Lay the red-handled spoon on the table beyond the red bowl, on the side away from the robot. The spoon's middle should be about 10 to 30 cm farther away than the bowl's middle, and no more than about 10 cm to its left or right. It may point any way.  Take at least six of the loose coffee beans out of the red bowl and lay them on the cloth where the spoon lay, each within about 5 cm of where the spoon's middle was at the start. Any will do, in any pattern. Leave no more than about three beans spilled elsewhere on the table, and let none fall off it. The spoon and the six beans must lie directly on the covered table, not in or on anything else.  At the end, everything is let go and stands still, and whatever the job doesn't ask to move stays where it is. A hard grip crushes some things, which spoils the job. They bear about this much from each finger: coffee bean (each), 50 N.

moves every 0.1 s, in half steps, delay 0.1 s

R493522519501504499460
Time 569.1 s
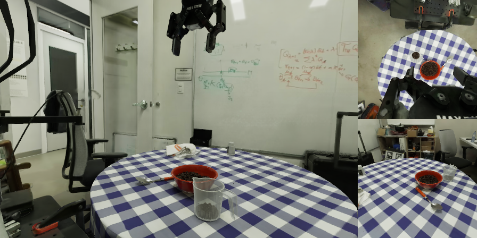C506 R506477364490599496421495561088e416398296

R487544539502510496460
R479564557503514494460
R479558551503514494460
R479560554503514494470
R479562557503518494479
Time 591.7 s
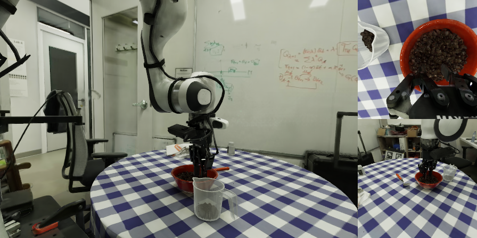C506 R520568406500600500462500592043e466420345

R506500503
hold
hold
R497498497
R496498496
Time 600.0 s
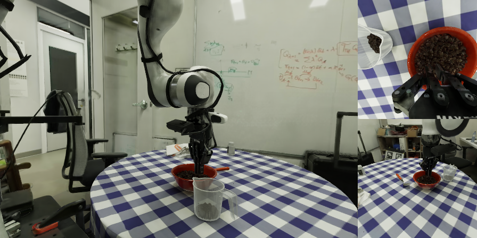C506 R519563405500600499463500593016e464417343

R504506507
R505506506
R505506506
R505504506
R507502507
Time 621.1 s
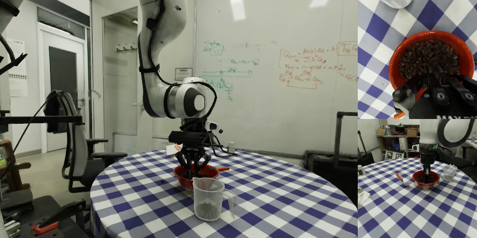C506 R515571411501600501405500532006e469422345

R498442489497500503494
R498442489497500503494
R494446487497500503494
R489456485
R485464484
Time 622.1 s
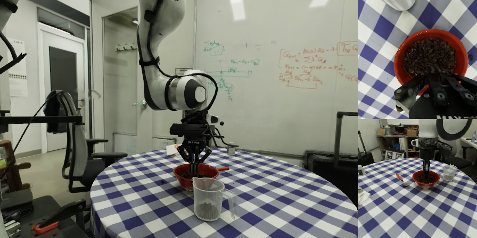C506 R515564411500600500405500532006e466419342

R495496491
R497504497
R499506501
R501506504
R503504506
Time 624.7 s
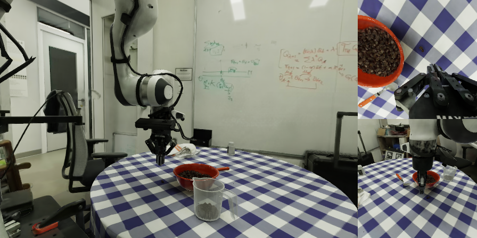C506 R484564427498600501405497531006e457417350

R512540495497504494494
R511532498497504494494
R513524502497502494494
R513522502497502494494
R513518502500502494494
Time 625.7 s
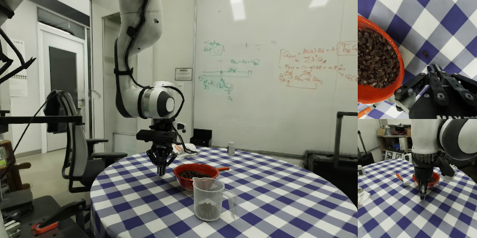C506 R485574426497600501405497532006e460422354

R510508502497504494509
R510506502497504494509
R510504502497504494500
R508504500497502494500
R506504500
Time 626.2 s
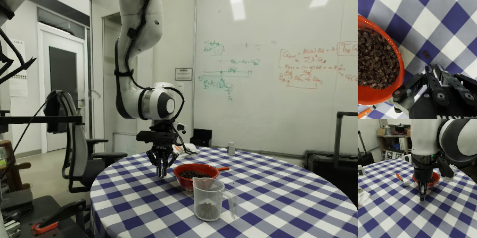C506 R486574426499600500405498532015e460423354

R503504500
hold
hold
hold
hold
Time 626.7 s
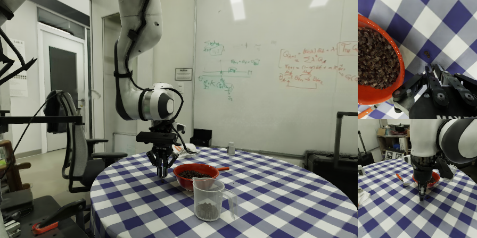C506 R487575426500600500406500533015e460423355

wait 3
R496454501500504500500
R490408504500508500500
R515384489500516500513
R534372469499522501513
R556402446497522503511
R567440428498520504500
R569472421497516506500
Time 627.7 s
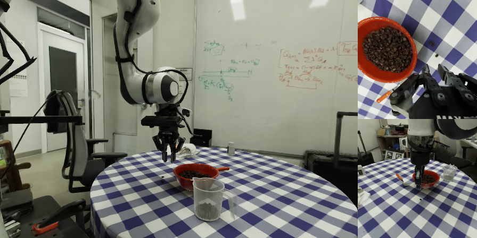C506 R496558426503600501410502544028e457416348

R541490436498510507500
R543496440498508507500
R544498444498508507500
R550498444498510507500
R543498453498508507500
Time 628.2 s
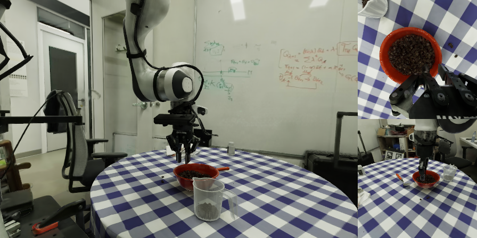C506 R508558417502600500414502551029e459415344

R530512465500506506500
R517524477500506506500
R509532486500504506500
R507536493500504506500
R509532498501506504500
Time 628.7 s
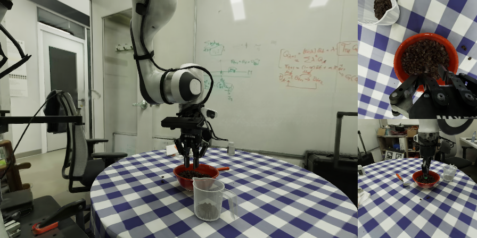C506 R513562411501600499417502555029e462416343

R508528500503506503500
R507522502503506503500
R506520500503506503500
R506520500503506503500
R504518502503506503500
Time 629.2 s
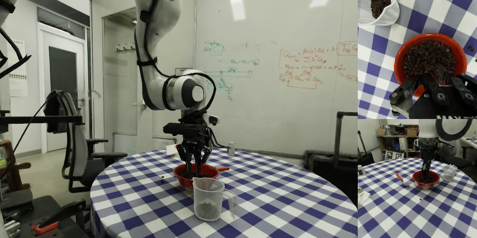C506 R515566410501600499418502557029e464419345

R503512503503506503500
R501508504
R500502503
R498500504
hold
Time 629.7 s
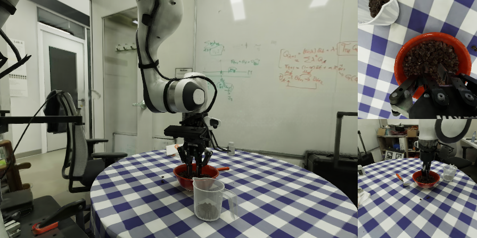C506 R515568410501600499418501558029e465420346

hold
hold
hold
hold
hold
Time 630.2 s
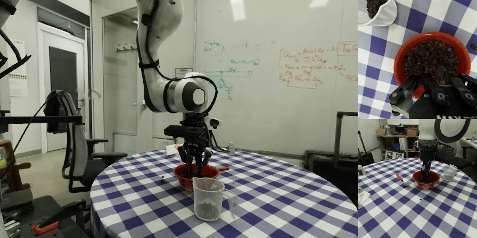C506 R515567410500600500420500560029e465420346

hold
R497502503500480500493
R497502506500464500493
R495500507500452500495
R498500507500446500500
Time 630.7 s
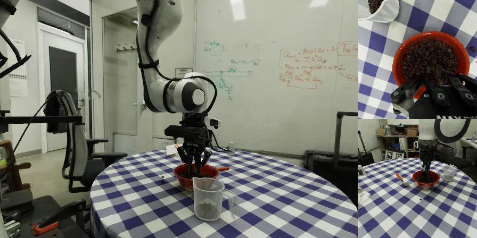C506 R514568411500600500413500549022e466420345

R501500504500442500500
R503500503500442500500
R503500500499458499500
R504500499499474499500
R503500497499486499500
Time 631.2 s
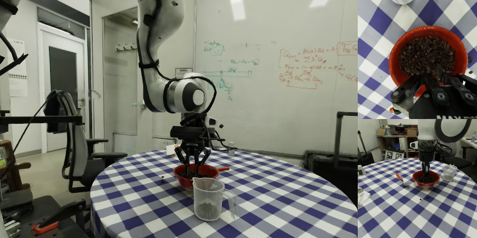C506 R514568413499600501403499524022e467420344

R503500497497492500500
R504500496
R504500496
R503500494
R503500494
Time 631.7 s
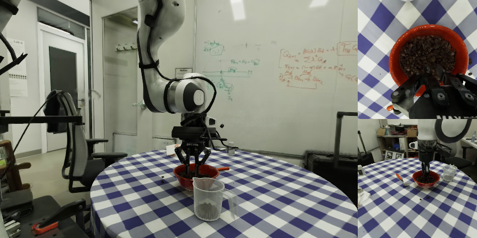C506 R514568413500600501402500520022e467421344

R500498494
hold
hold
hold
hold
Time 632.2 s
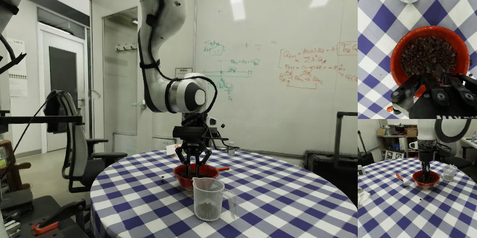C506 R514568412499600500402500519022e468421344

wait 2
R500506500
R500514500
R500518500
R500524500
R503526500501500499500
R506526503
R508522503
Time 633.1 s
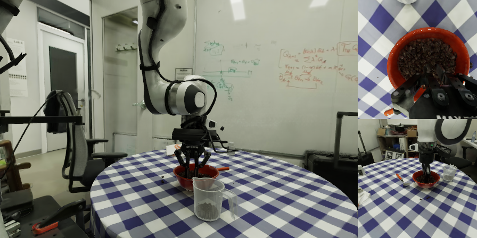C506 R513570412498600498402498518022e469422344

R510516505
R508512506
R508510506
R508508506
R505506506
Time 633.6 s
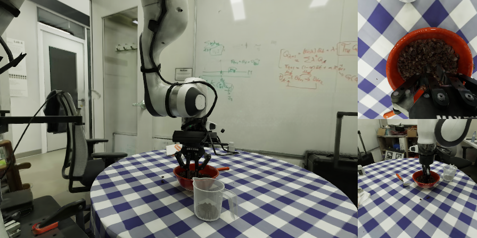C506 R514572412499600499402499518022e470423345

R503504503
hold
hold
hold
hold
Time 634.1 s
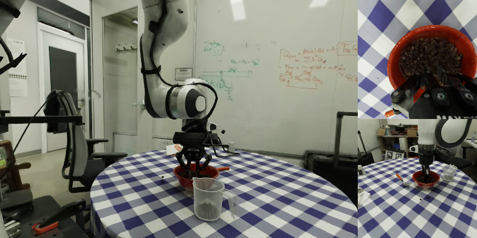C506 R515572412500600500402500519022e470424345

hold
hold
hold
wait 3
R496500498500498500479
R496500498500498500479
